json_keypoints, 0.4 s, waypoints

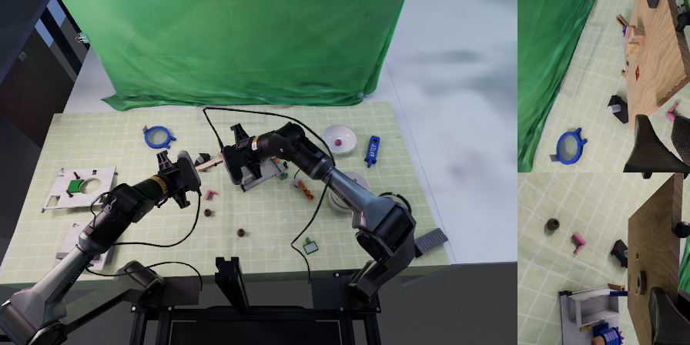R 285 63 269, 29 59 -75, 72 39 58, 6. L 242 171 260, 68 -31 -66, -73 -37 -58, 22. Camera -136 -10 934, 49 0 -87, 1 -100 0
{"right": {"points": [251.0, -8.1, 359.3, 276.1, 57.9, 261.5, 294.6, 68.0, 276.4]}, "left": {"points": [160.4, 208.3, 339.3, 227.0, 163.6, 247.6, 257.7, 179.3, 272.0]}}

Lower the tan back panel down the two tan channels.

{"right": {"points": [252.1, -6.6, 361.3, 277.9, 61.8, 265.7, 292.4, 69.5, 277.1]}, "left": {"points": [160.5, 207.7, 339.0, 227.1, 163.1, 247.3, 257.2, 178.5, 271.0]}}
